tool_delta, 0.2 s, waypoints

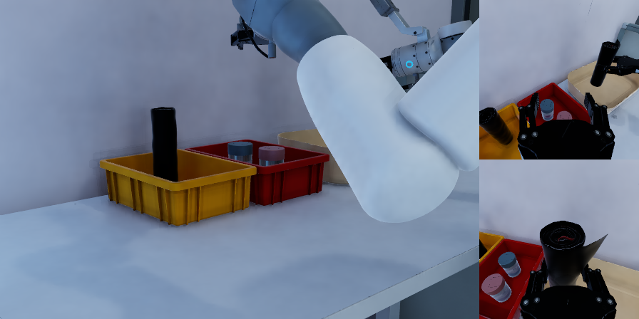R 193 79 1215, -82 27 51, 53 0 85, 50. L 41 5 1002, -2 23 97, 100 0 2, 72. Camera 290, 0 20 98, 100 0 0

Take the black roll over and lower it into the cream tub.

R481532493491500502460 L500500500500500500501
